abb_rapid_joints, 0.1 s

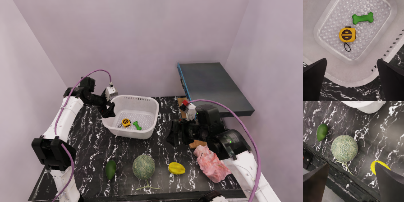R joints 20 62 77 -54 -23 13, 233 -145 308, 54 60 -60, 44 -80 -41, 76. L joints -7 117 124 -67 37 52, 463 178 239, 34 -63 -70, -91 -41 -7, 82. Camera -68 -53 856, 69 0 -73, -3 -100 -3
T_ROB_R: MoveAbsJ [19.9,61.9,76.8,-54.3,-22.8,13.2], vmax, fine, tool0;
T_ROB_R: g_MoveTo 75.8;
T_ROB_L: MoveAbsJ [-6.7,117.3,124.2,-67.3,36.6,51.8], vmax, fine, tool0;
T_ROB_L: g_MoveTo 82.3;

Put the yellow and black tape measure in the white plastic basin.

T_ROB_R: g_MoveTo 76.0;
T_ROB_L: MoveAbsJ [-6.8,118.1,125.1,-67.7,36.3,52.0], vmax, fine, tool0;
T_ROB_L: g_MoveTo 83.1;
